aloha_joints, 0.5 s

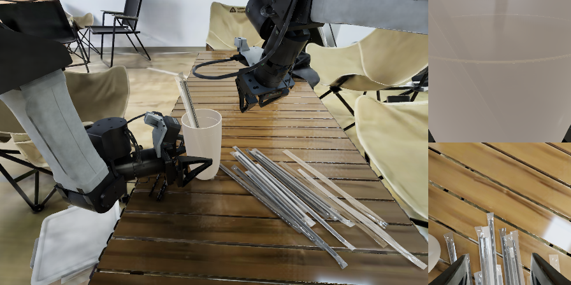R joints 31 136 135 -61 -1 -1, 486 -10 150, 40 26 -88, 54 -84 0, 49. L joints -11 127 39 80 48 5, 399 104 71, 50 -86 -9, -86 -51 2, 77. Camera 10 16 387, 80 11 -59, 12 -99 -2
[-0.193, 2.212, 0.678, 1.396, 0.845, 0.087, 0.78, 0.546, 2.377, 2.354, -1.058, -0.015, -0.013, 0.50]

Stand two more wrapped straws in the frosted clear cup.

[-0.193, 2.212, 0.678, 1.396, 0.845, 0.087, 0.73, 0.559, 2.535, 2.450, -1.158, -0.013, -0.035, 0.51]
